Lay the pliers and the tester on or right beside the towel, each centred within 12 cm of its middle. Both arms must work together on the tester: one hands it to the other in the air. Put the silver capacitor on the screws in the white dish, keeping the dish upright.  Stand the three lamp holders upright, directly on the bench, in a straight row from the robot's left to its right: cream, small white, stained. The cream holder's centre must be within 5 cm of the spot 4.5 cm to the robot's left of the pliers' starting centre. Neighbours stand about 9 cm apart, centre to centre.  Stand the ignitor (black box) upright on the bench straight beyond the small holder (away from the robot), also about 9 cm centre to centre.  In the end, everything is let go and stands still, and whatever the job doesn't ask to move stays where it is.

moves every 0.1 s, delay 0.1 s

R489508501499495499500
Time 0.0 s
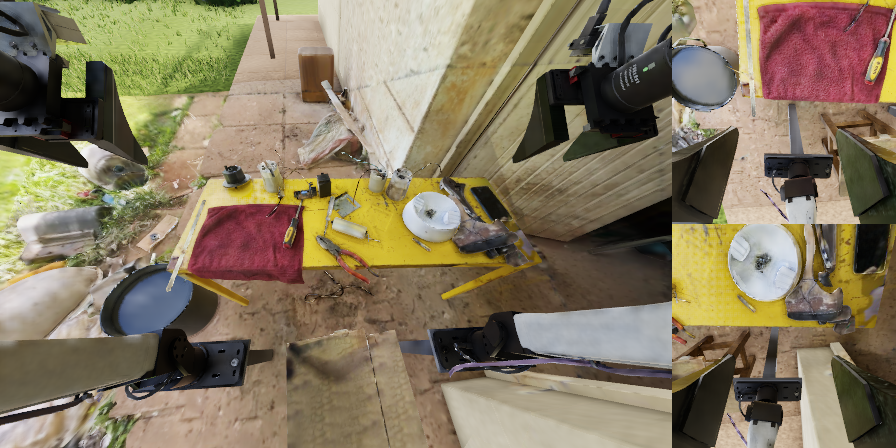C557 R588550319499589546600500504087 L410548311498588548600499506087

R478516502498491498500
R468523502497487498479
R465521503499485497479
R467518503501486496488
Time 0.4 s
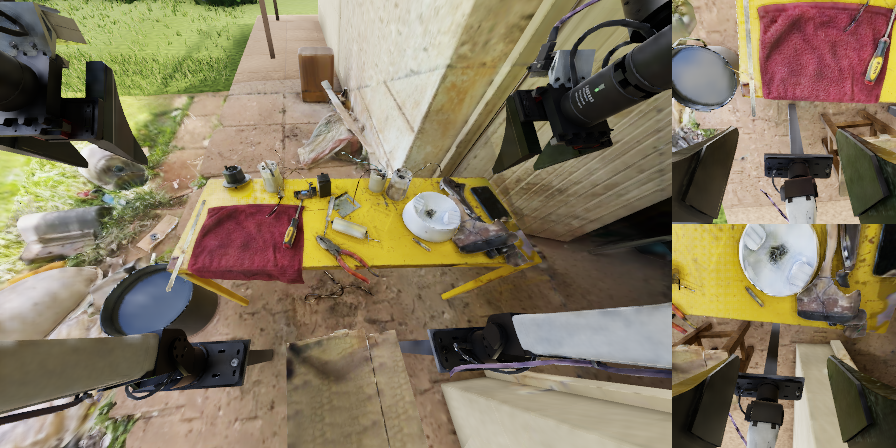C557 R578558319493592539599501517067 L410548311498588548600499506087

R468516504503486496500
R468516504503486496500
R469517505503486496500
R468517505502486496500
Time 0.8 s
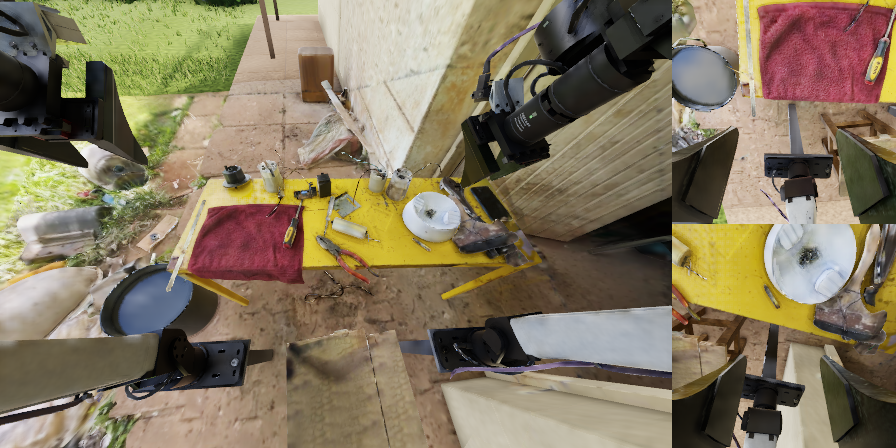C557 R566566319488593534594500533067 L410548311498588548600499506087

R468519506501485496500
R468522507501485496500
R467527508499485495500
R467530508498485495500
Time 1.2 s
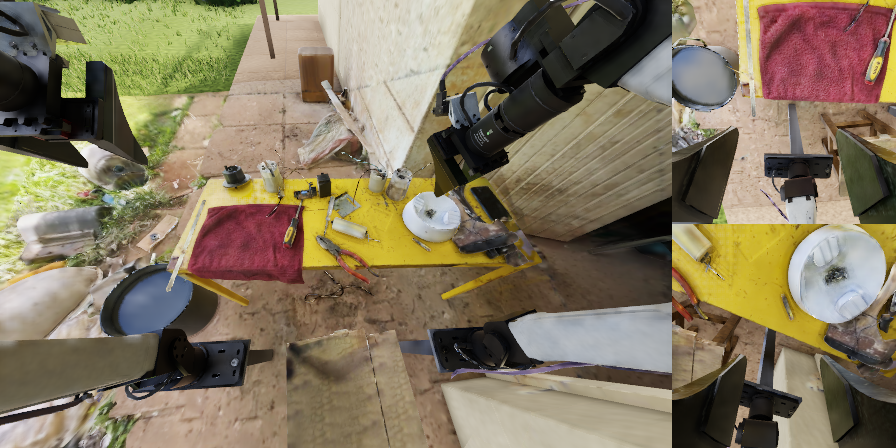C557 R555573320485594531587498548067 L410548311498588548600499506087

R466528508498484495500
R467528507499484495500
R466528507499484496500
R467528506498484496500
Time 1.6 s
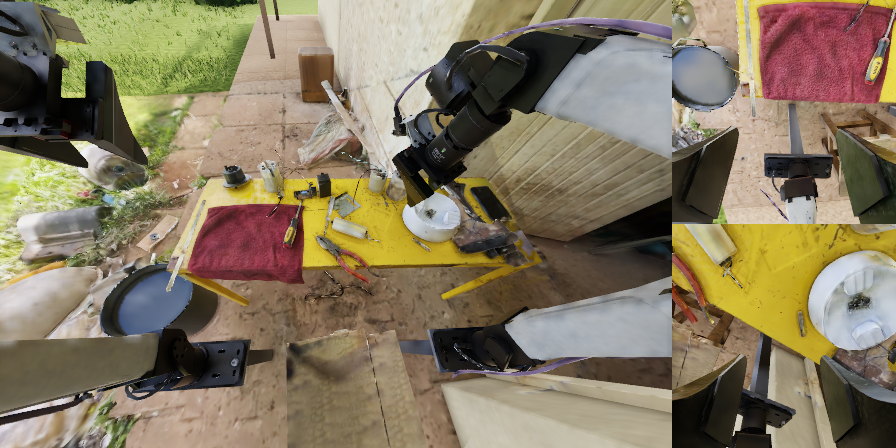C557 R543581321482595525578498563067 L410548311498588548600499506087

R466529506498484496500
R465529506497483496500
R464527505498483496500
R462525506498483497500
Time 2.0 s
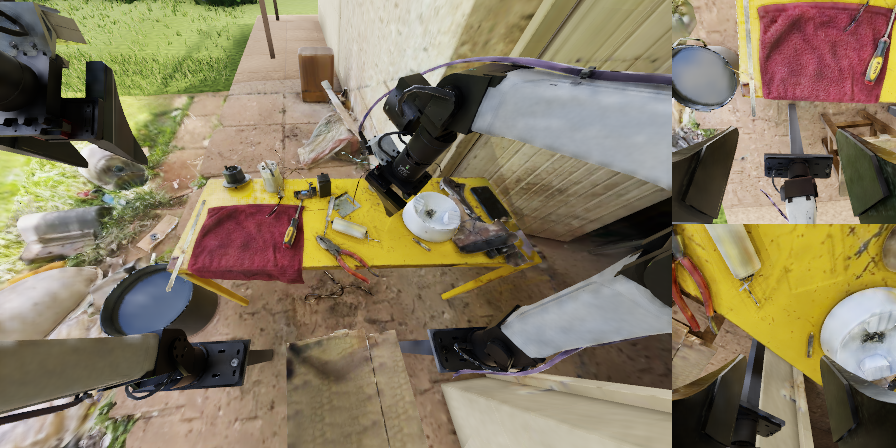C557 R532592321484597517566498575067 L410548311498588548600499506087

R460520508499483498500
R461517510500483500500
R471511508500487500500
R476509505500489500500
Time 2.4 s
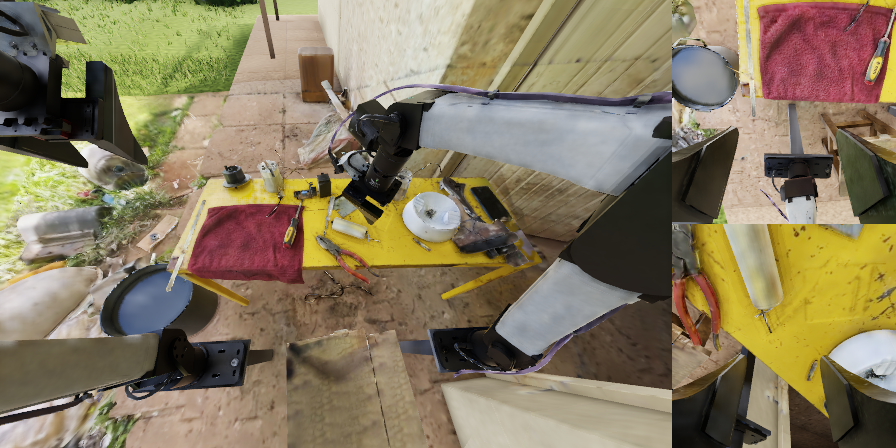C557 R522600323485598512554498584067 L410548311498588548600499506087

R478507504499490500500
R477507503499490501500
R479508502499491501500
R483507501498492500500
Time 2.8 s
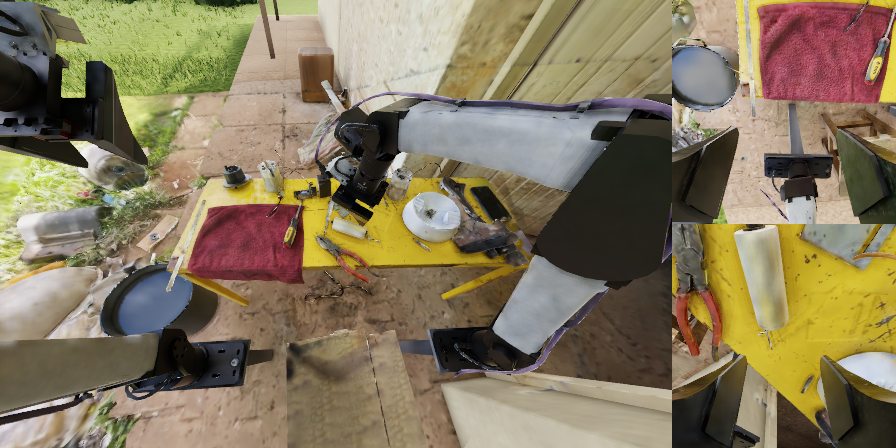C557 R517604324485598510546498589067 L410548311498588548600499506087

R485505501499493501500
R485504501499494501500
R487504499498494500500
R486504500498494500500
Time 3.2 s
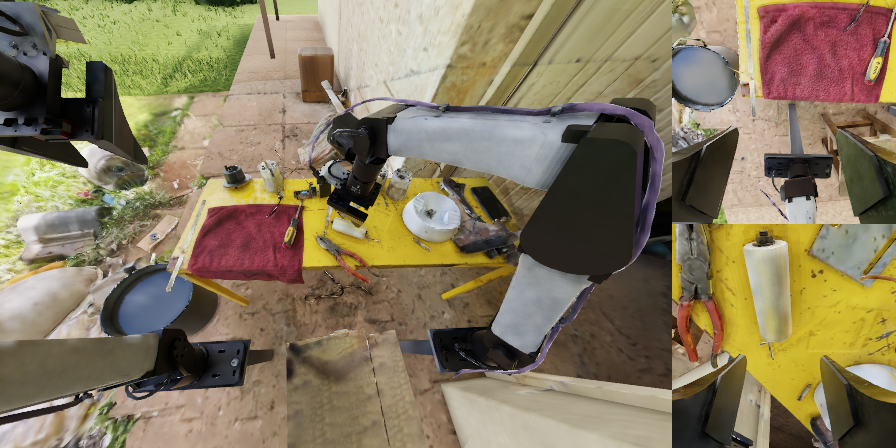C557 R514605325484598510542498591067 L410548311498588548600499506087

R486504500498495500500
R490503498498496500500
R493501497498497500500
R495500497498497500500
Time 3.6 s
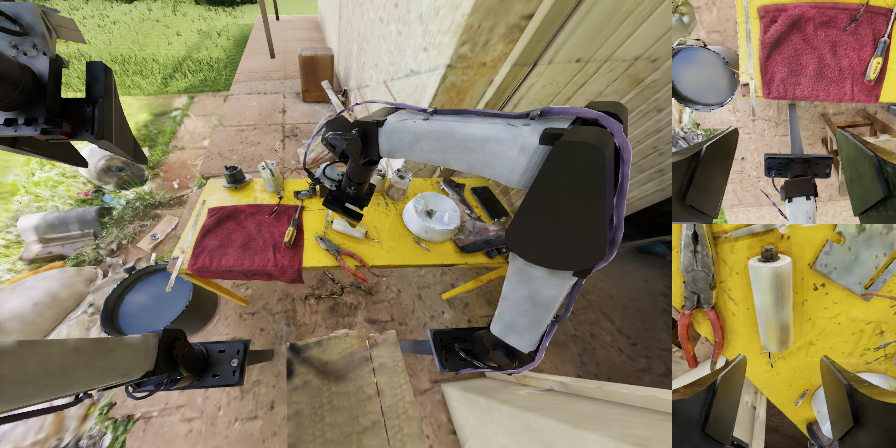C557 R512606325485598509541498591067 L410548311498588548600499506087

R495499497498497500500
R495499497498497500500
R495499498498498501500
R496500497
R499501497
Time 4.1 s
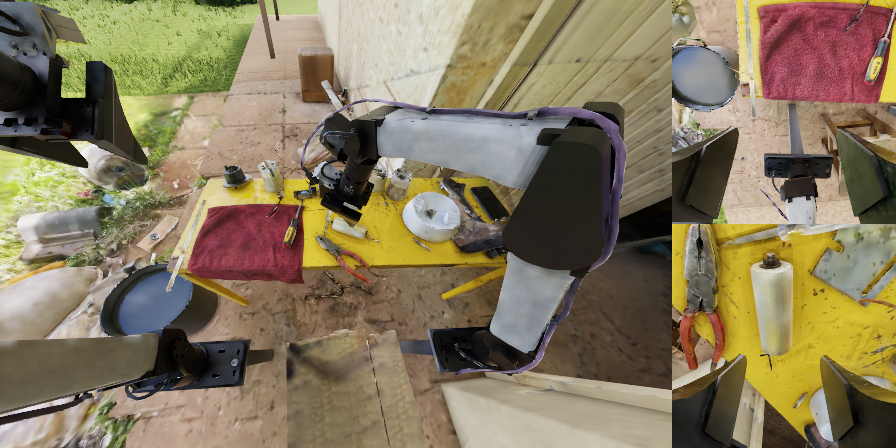C557 R510606326483598509539498592067 L410548311498588548600499506087

R500501497
R501501498
R501500498
R502500499
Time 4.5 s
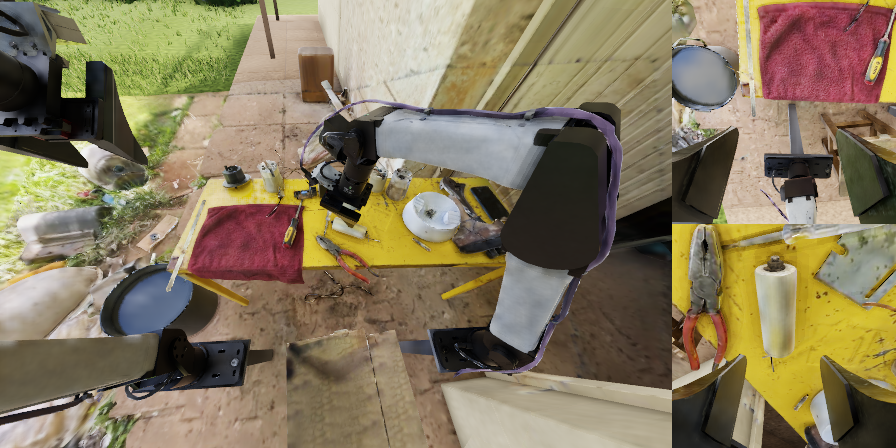C557 R510606325483598508539499592067 L410548311498588548600499506087

R502500499
R502500499
hold
hold
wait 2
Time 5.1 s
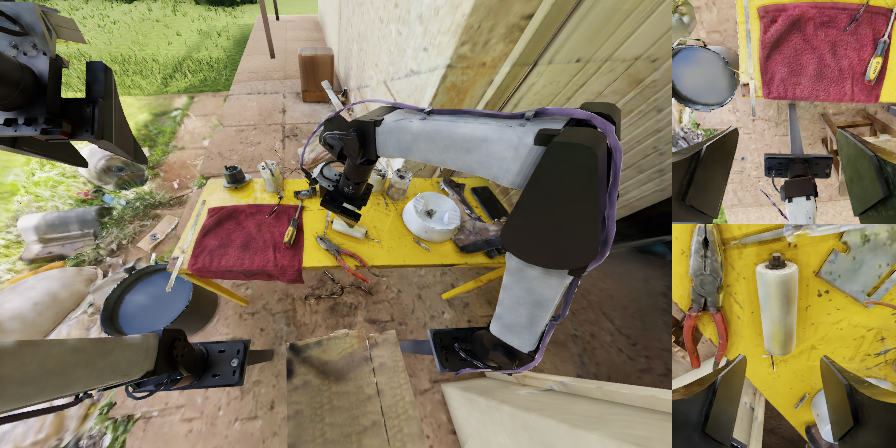C557 R510606325483598508539499592067 L410548311498588548600499506087

hold
hold
hold
hold
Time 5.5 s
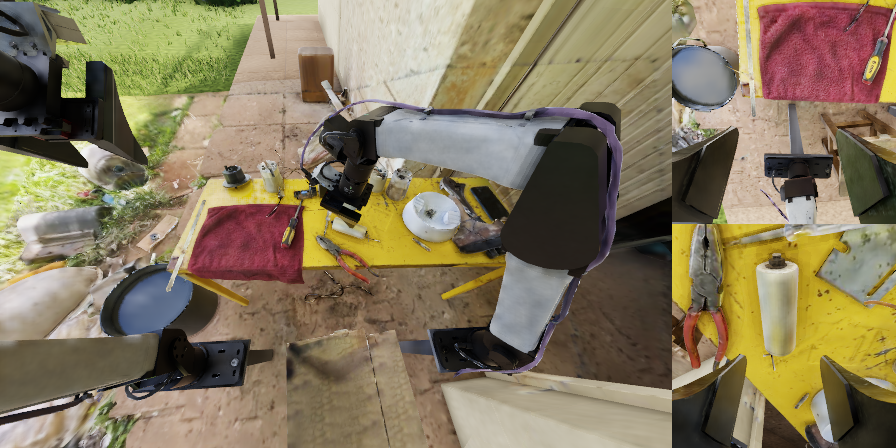C557 R510606325483598508539499592067 L410548311498588548600499506087

hold
R499509500
R498518500500499499500
R497527500
R497532499
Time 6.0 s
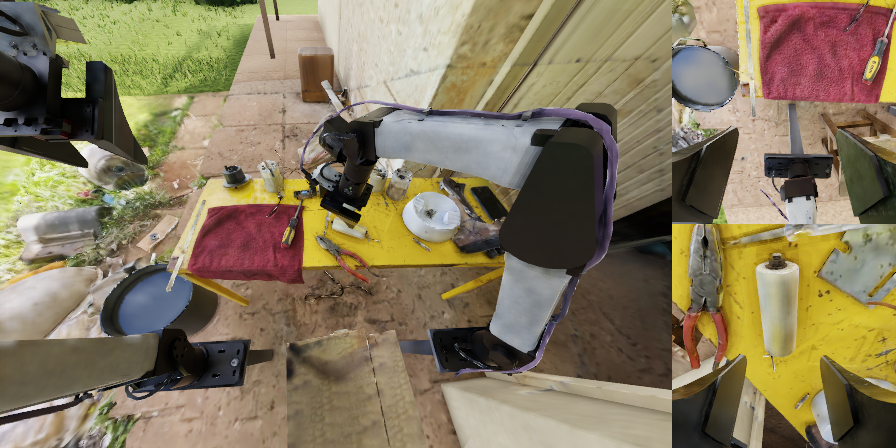C557 R510608325484598507539500592067 L410548311498588548600499506087

R496532499
R495523501
R495519502
R496517502
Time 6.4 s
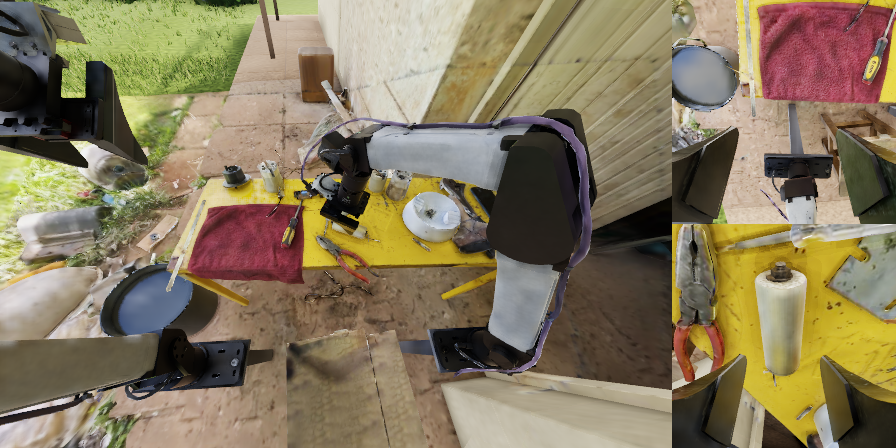C557 R510615324485599506538501592067 L410548311498588548600499506087

R497518500
R497519500
R497519499
R498518499
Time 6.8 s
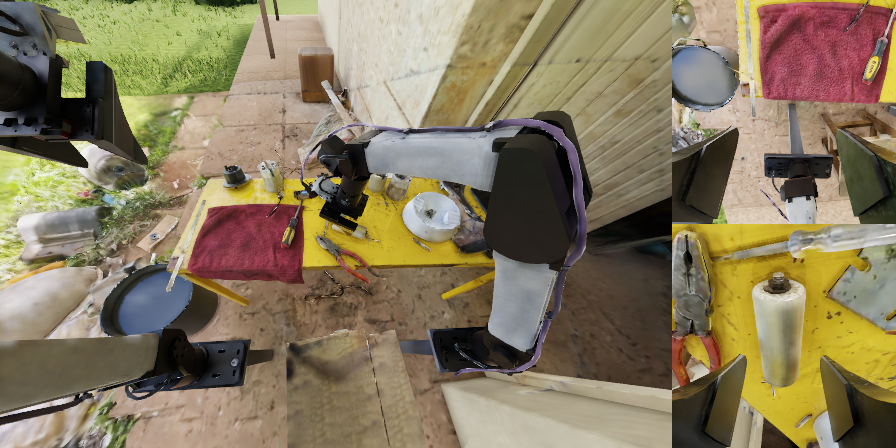C557 R509618325484599506538500593067 L410548311498588548600499506087

R498518499
R498515499
R499512499
R499510498
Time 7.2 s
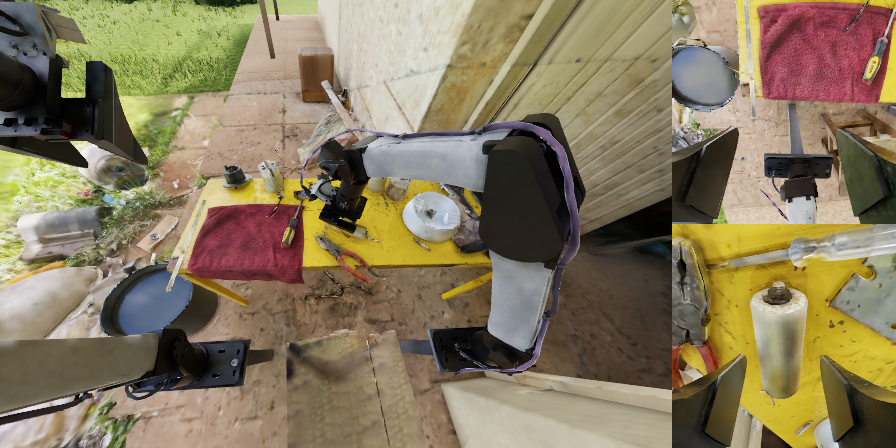C557 R509620325484599506538500593067 L410548311498588548600499506087

R500509498
R500509498
R500509498
R500507499
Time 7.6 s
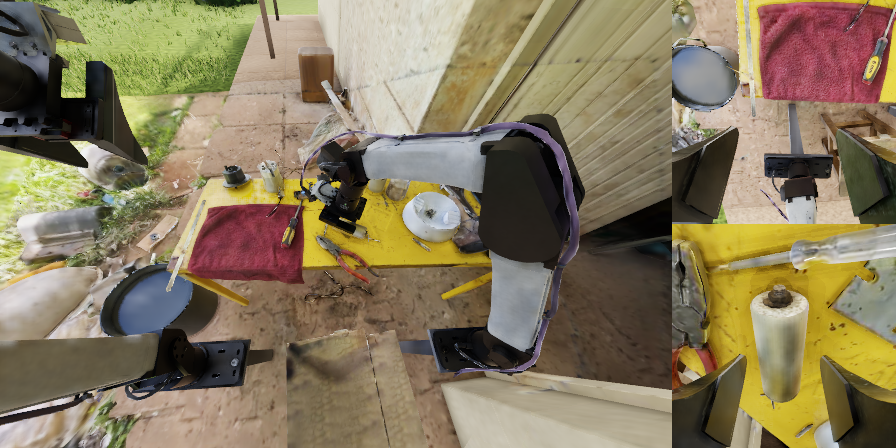C557 R509622324484599506537500593067 L410548311498588548600499506087

R499503501
R500502501
hold
hold
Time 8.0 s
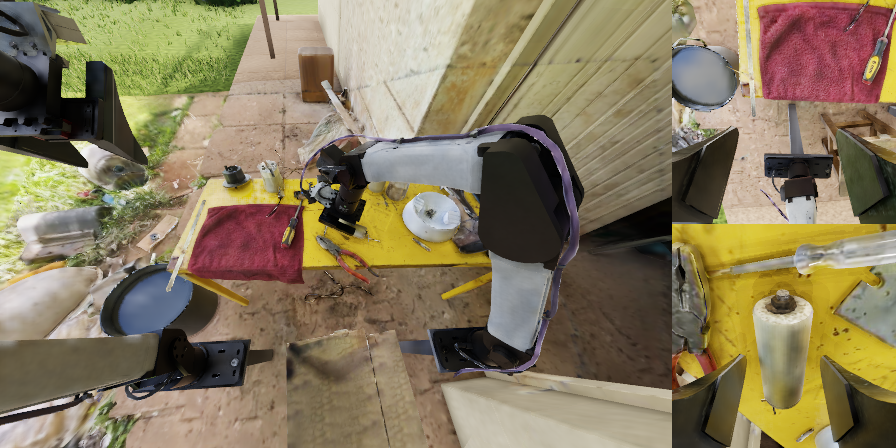C557 R509623324484598507537500593067 L410548311498588548600499506087

hold
hold
hold
R500499500499500500460
R500499500499500500460
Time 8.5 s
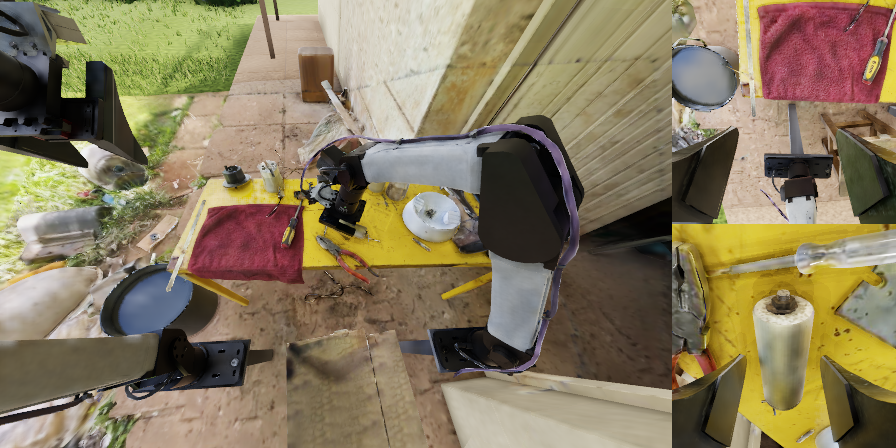C557 R509623324484598507537500593051 L410548311498588548600499506087

R500499500499500500460
R500499501500500500462
R500499501500500500462
R500499501500500500462
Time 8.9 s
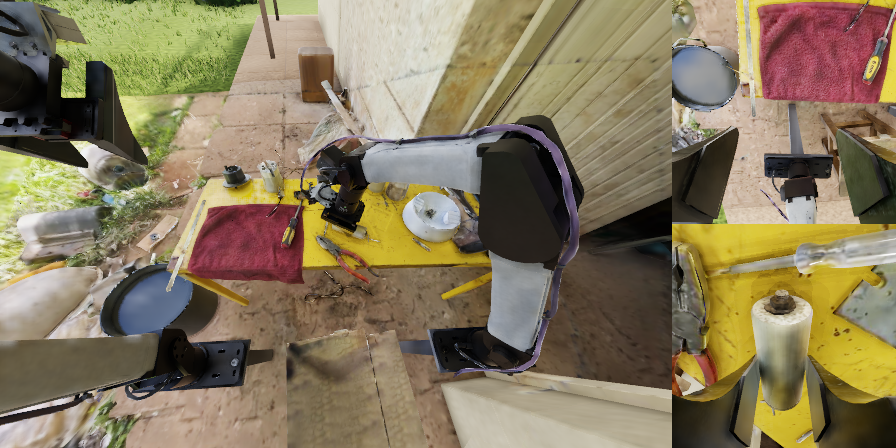C557 R509623324484598507537500593040 L410548311498588548600499506087

hold
R499499502
L509506500499498499500
L517512500498495499500
R501486501 L528520499497492498469
R502473500 L533520498498489499469
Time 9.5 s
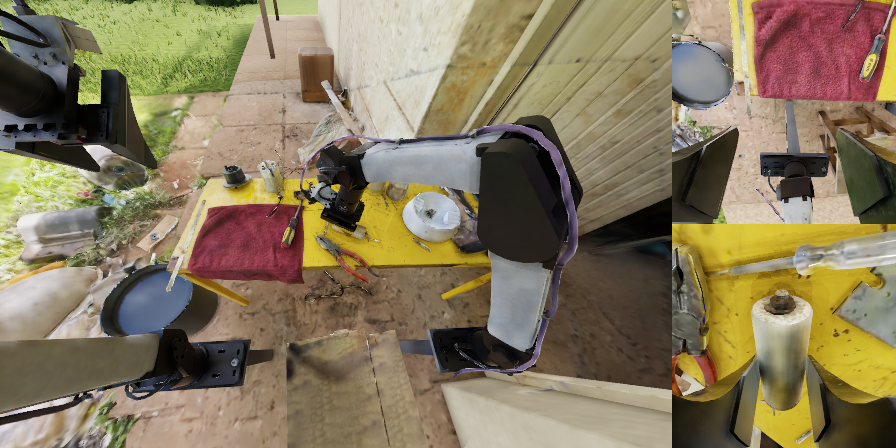C557 R508622325484598507537500593040 L417555311500591542600497506066

R502473499 L521509497501489500482
R508465500500503501490 L520508498502487500500
R515458499500505500490 L522512499501485500500
R515457498501506501490 L522513498500487500500
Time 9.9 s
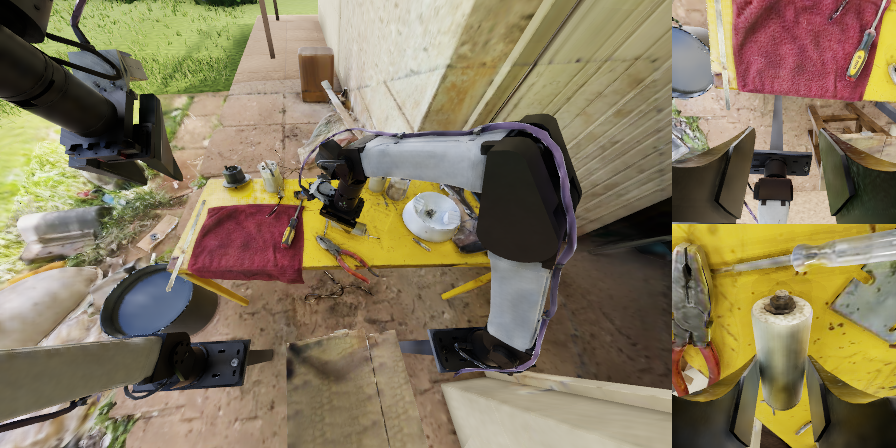C557 R509619324485599505538501593040 L424559311498592540599497513057

R524456503502512502490 L525515498500486499500
R532457506503518503490 L525516499500484499500
R531461506503517503490 L522514498500487499500
R535468504503520502490 L524514499500486499500
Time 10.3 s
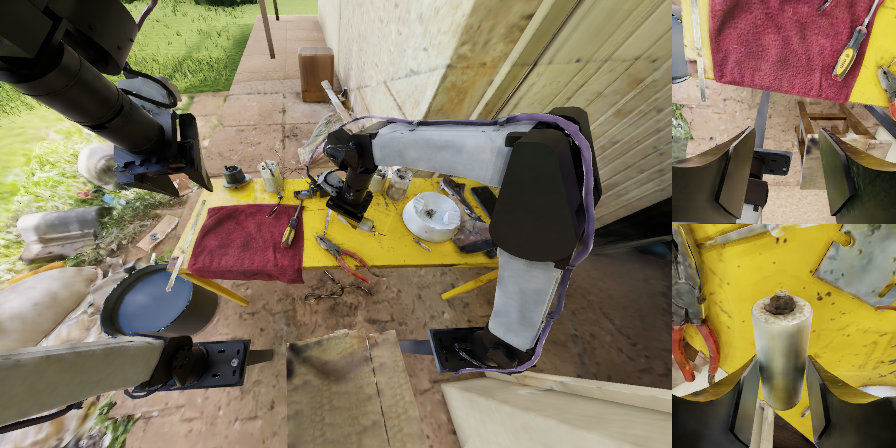C557 R516611328484598508552501586040 L435566310496593536597495522057

R539476500501521500490 L525517500500485499500
R535481497501518499490 L523517500499487500500
R538481501502520499490 L525520500498486500500
R540479502503521500490 L526524502497485500500
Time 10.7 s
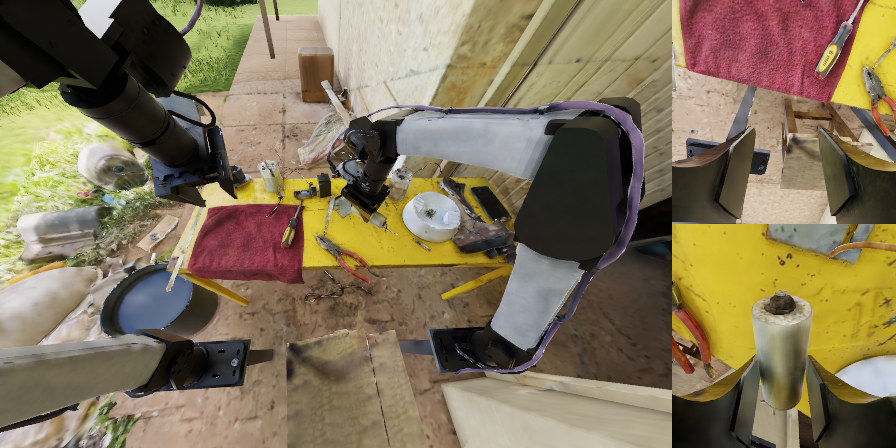C557 R524610329487599509565502576040 L443570309495594535595494530057

R534478502503519500490 L523523501497487500500
R536477504504520500490 L524524501496486500500
R537478504504521500490 L526524501497485500500
R533480500503518500490 L523521500497487501500
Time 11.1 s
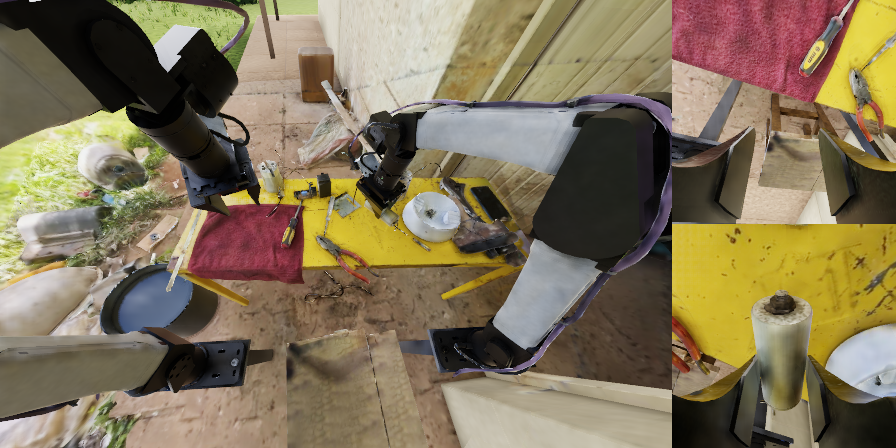C557 R534608331489599511578502562040 L452576309494595531592493539057

R537479501503520500490 L524524499496487501500
R539479502503521499490 L526525500496486501500
R534480499503518499490 L522523499497487501500
R537480499503520499490 L524525498496487501500
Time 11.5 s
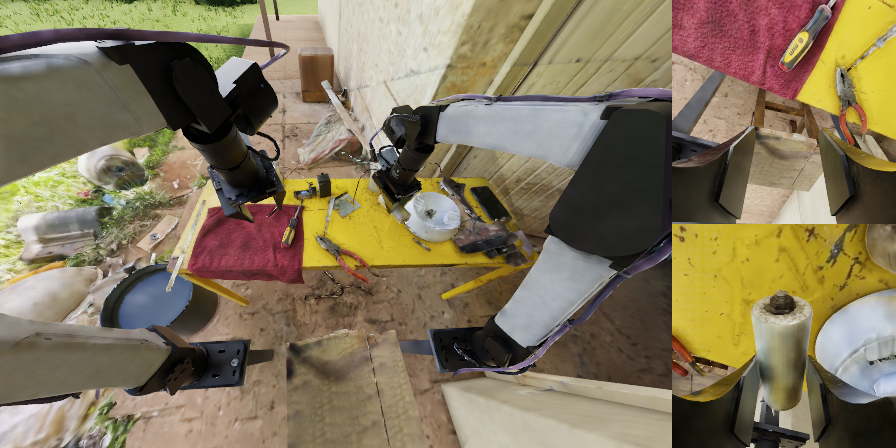C557 R544607334491599514589502545040 L462583309493596526588494547057

R538480498503521499490 L525526498496486501500
R534481497503518499490 L522523498497488501500
R537480498502520498490 L525524498496488501500
R538480498502521498490 L527524499496487500500
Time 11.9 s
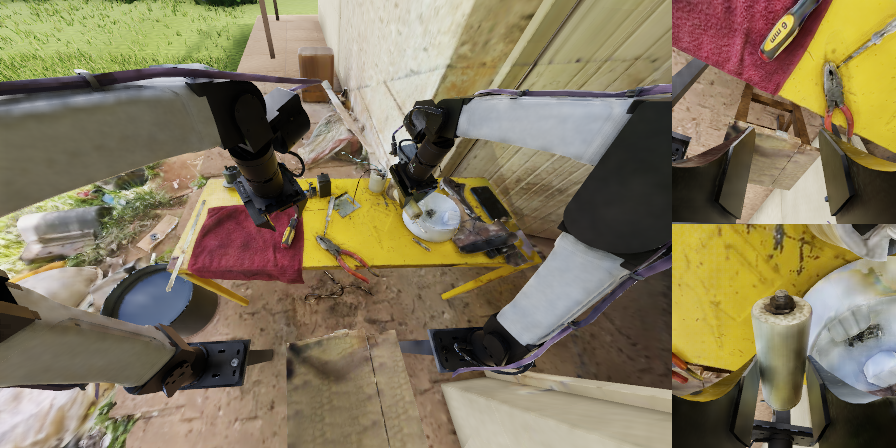C557 R553605336494599515596502528040 L471590309492597522583494555057

R533481497502518499490 L523522498496488501500
R536479499503520499490 L528522499496488500500
R537478500503521498490 L532519500497487498500
R531477499504518498490 L529515500498489498500
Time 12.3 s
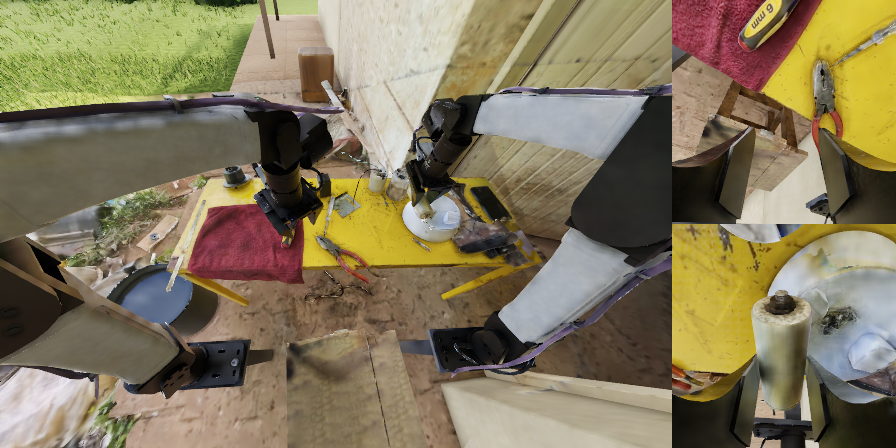C557 R564605338498599514600502506040 L480599309490598517577497564057

R533479501504519498490 L531517498497489498500
R531481503505518498490 L530517497496489498500
R531482504505518498490 L531517498496489497500
R524489503505514498490 L527515496495490498500
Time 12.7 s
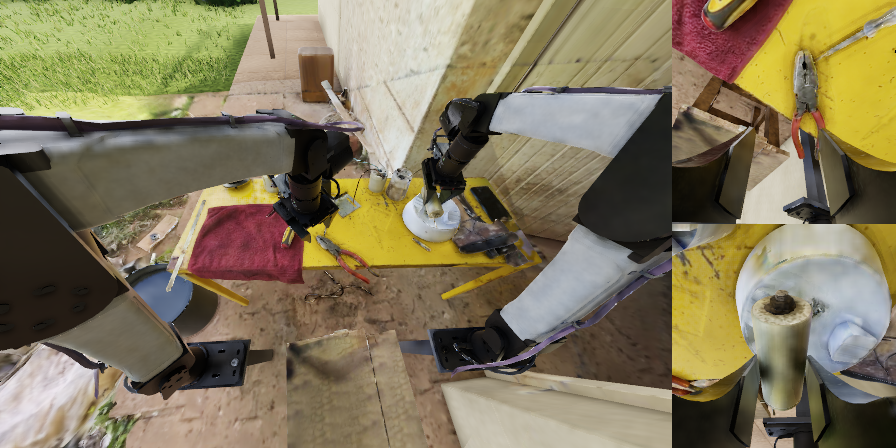C557 R572605338500599514600501490040 L488604309490598515572497570057

R515494502505509498490 L521512496496491498500
R509499502505505498490 L518508496496493498500
R507502500504504499490 L514507495496494499500
R508503500504504498490 L513506495496495500500
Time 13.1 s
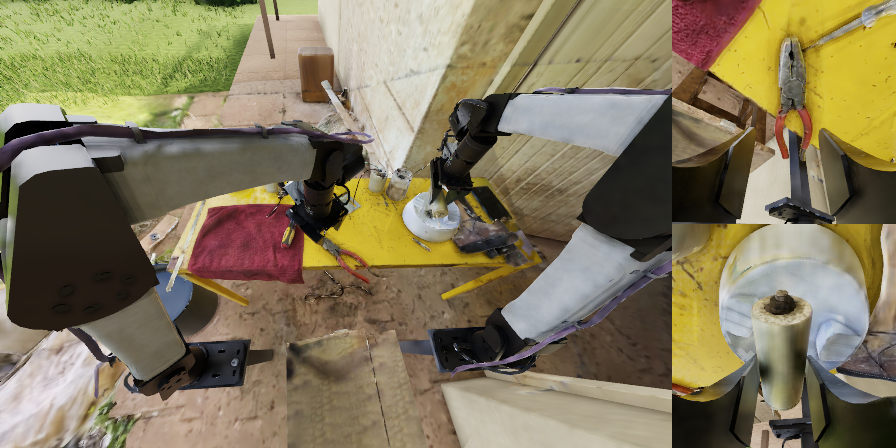C557 R574606338501599514599501484040 L493607309491599512567497574057

R508503501504504498490 L511507495496496500500
R508503502504503498490 L510507494496496500500
R509504501504503498490 L509507494496497500500
R509505501503503498490 L510506494496497500500
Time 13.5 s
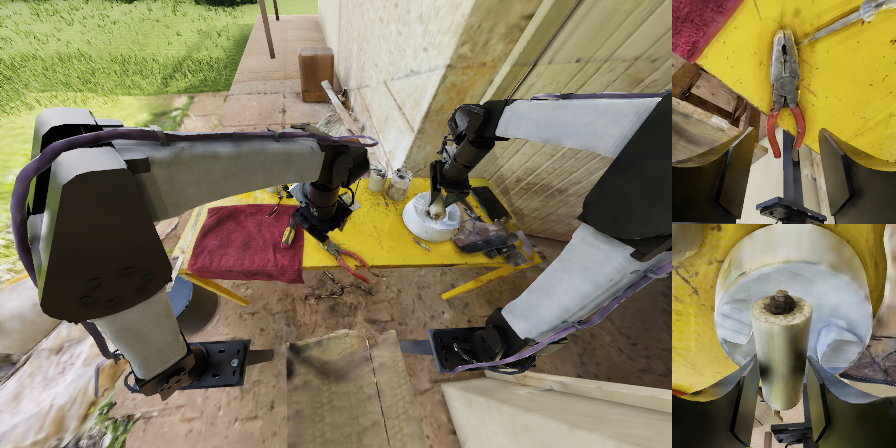C557 R575609338502599514598501483040 L496609309492599511564497576057

R508503500503503498490 L508504494497498500500
R507500501503503498490 L506503494497498501500
R507499500503502498490 L503502494497498501500
R507499499502502498490 L503502494497499501500
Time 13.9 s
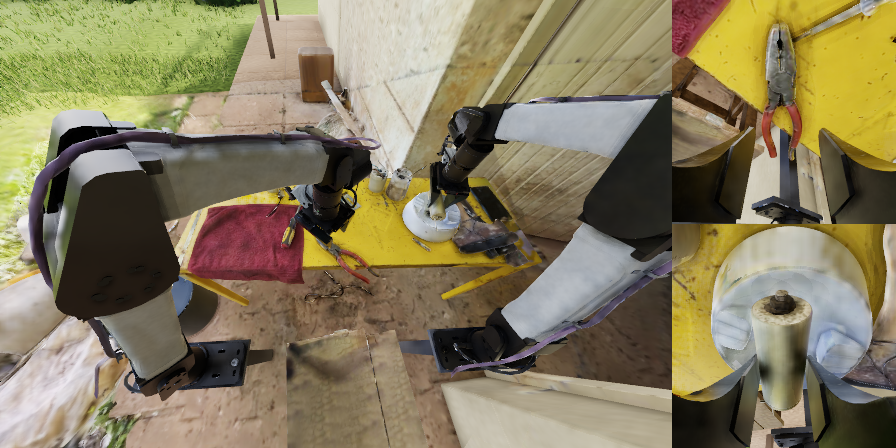C557 R575610339502599515598501482040 L497609310492599511563496577057

R507499499502502498490 L502502494497499501500
R507499499502502498490 L502502494497499501500
R506498499502502498490 L501502494497499502500
R504495501 L499502494497500502500
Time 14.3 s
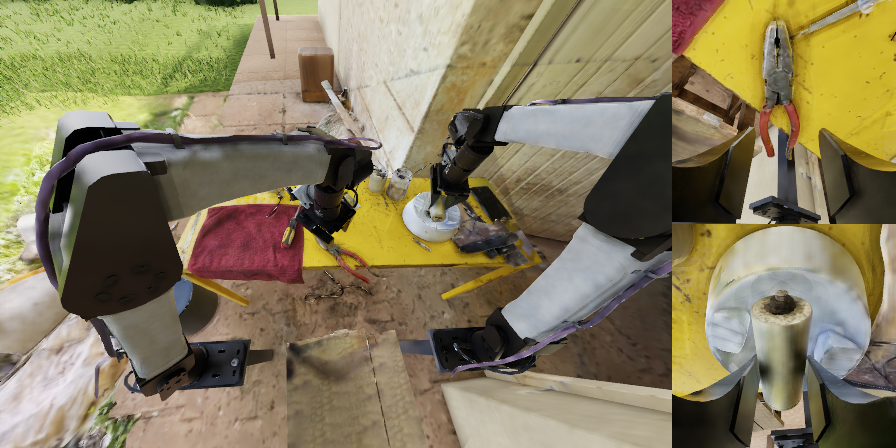C557 R577611338503599515598500480040 L499610310493599511563496578057

R502494502 L497501494497500502500
R500493502 L495500495498500502500
R500493501 L496500497
R500494500 L497500498
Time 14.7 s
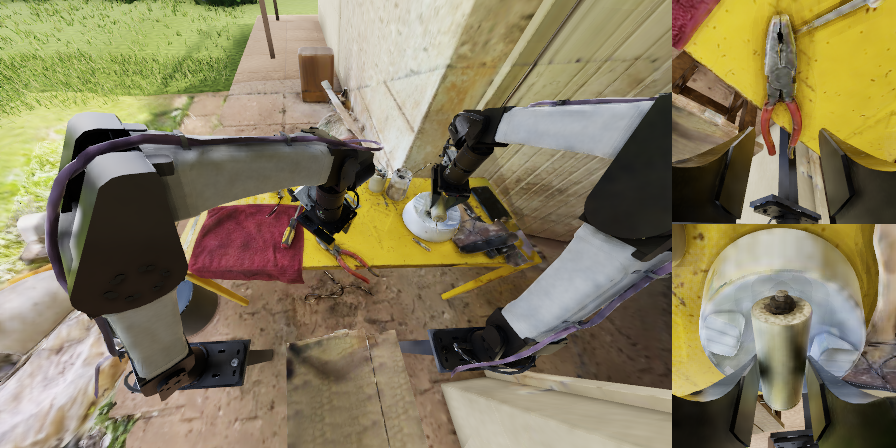C557 R577610338504599516598499480040 L498610308491599509563499578057

R500496500 L498500499
hold
hold
hold
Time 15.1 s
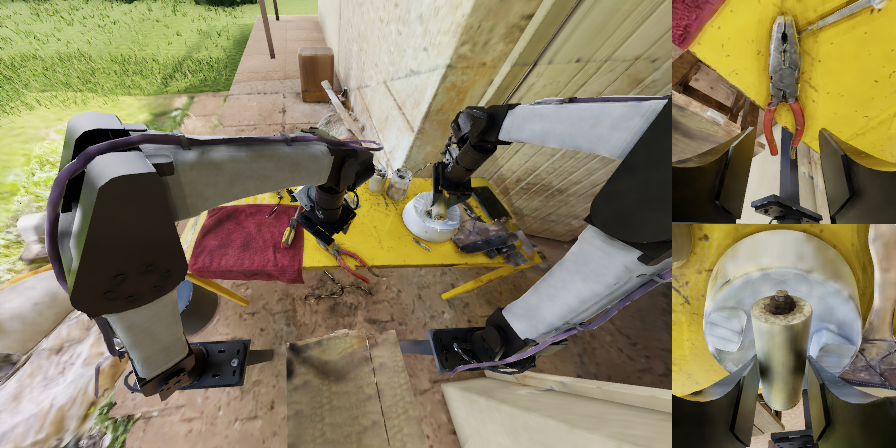C557 R577609338504598517598500480040 L498610308491599508563499578057

hold
R500506499 L499514500
R500512499 L499528501
R500511499 L499542501500499500500
R500506501 L502549504
R499503504 L505541507502499498500
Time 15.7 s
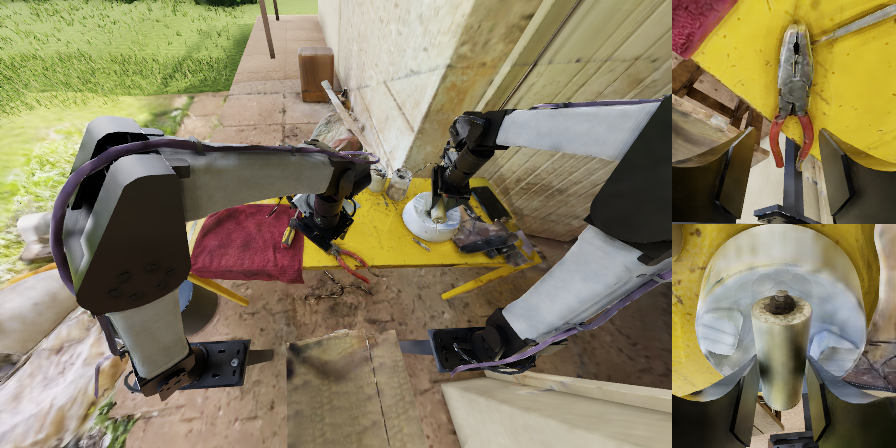C557 R577612337504599517598499480040 L496621306488599505563504578057

R500502503501500500514 L506525509503499497500
R500502502500500500514 L507511510504499496500
R500502501500500500512 L506505508503499496500
R500502501 L503505506502499497500
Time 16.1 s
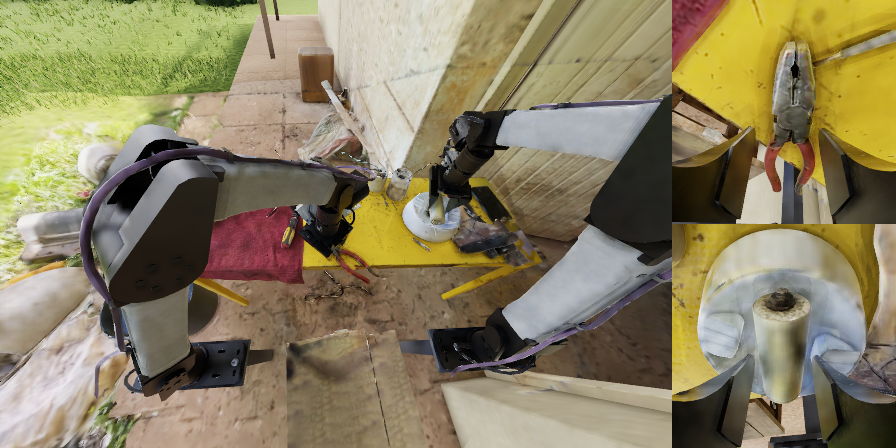C557 R577612338504598517598500480053 L497624307489599507563501578057

R500502501 L502505504
L501505503
L501504502
L501502502
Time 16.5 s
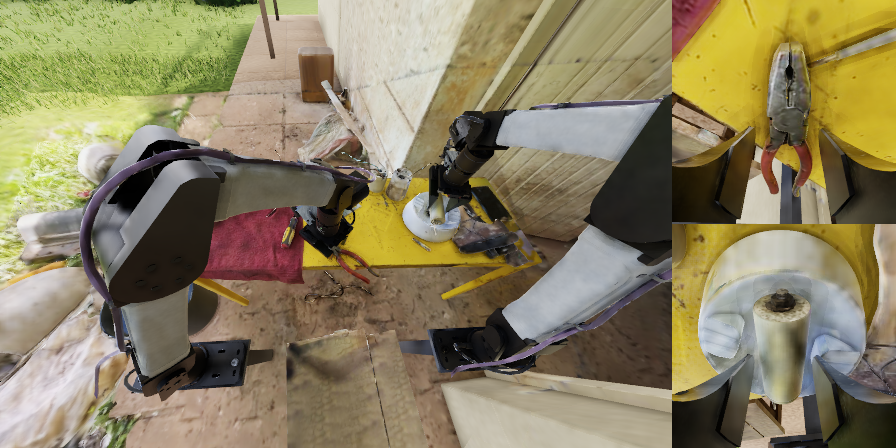C557 R577612338504598518598500480053 L497625307490599508563500578057

L501500502
R499489499
R499478498
R499476499
